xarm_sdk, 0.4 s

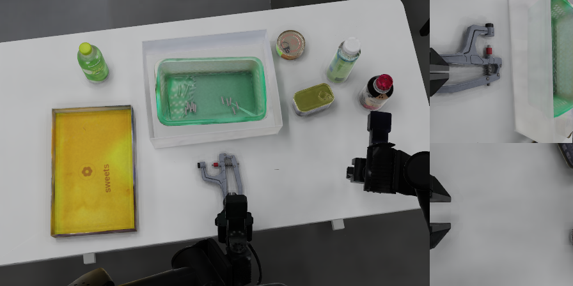R 408 -348 55, 14 -1 -99, -18 -98 -2, 26. L 374 -35 26, 77 -2 -64, -3 -100 0, 3. Camera 144 24 1368, 27 -2 -96, -7 -100 0
right.set_servo_cartesian([407.5, -348.0, 55.4, -179.0, -8.2, -10.5])
right.set_gripper_position(205)
left.set_servo_cartesian([374.0, -35.0, 25.6, -179.6, -50.2, -2.0])
left.set_gripper_position(23)

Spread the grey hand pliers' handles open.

right.set_servo_cartesian([397.3, -364.2, 47.8, -179.5, -6.5, -11.3])
right.set_gripper_position(208)
left.set_servo_cartesian([373.0, -35.3, 23.1, -179.8, -50.2, -2.0])
left.set_gripper_position(21)
